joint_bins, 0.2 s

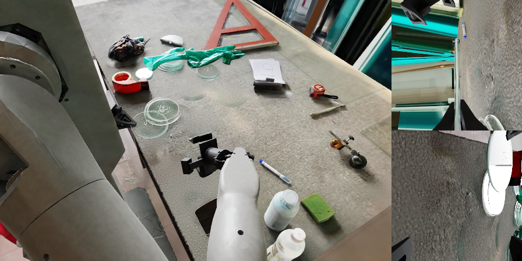R joints -38 -64 75 113 35 45 21, 351 -88 114, -23 79 -57, 12 60 79, 89. L joints -9 75 -71 -119 -54 19 -45, 212 165 82, 68 -73 -6, -6 3 -100, 5. Camera 118 -528 804, 31 57 -76, 88 -47 0

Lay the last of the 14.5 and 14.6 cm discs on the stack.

128 128 128 128 128 128 128 254 132 137 131 128 140 117 131 0
